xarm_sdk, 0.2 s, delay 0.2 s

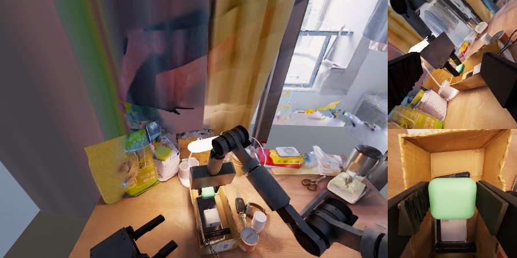R 576 -54 92, 27 5 -96, 17 -98 0, 53. L 374 76 173, 61 -79 5, -46 -40 -79, 72. Base. Camera 123 1 688, 82 -1 -57, -1 -100 0
right.set_servo_cartesian([575.7, -54.5, 91.8, -179.8, -16.1, 9.9])
right.set_gripper_position(631)
left.set_servo_cartesian([373.9, 76.3, 173.2, -86.7, -37.2, -144.0])
left.set_gripper_position(847)
base.move(0.0, 0.0, 0.0)

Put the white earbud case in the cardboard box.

right.set_servo_cartesian([578.7, -54.0, 79.2, -180.0, -16.2, 10.4])
right.set_gripper_position(149)
left.set_servo_cartesian([373.9, 76.4, 173.3, -86.8, -37.2, -144.0])
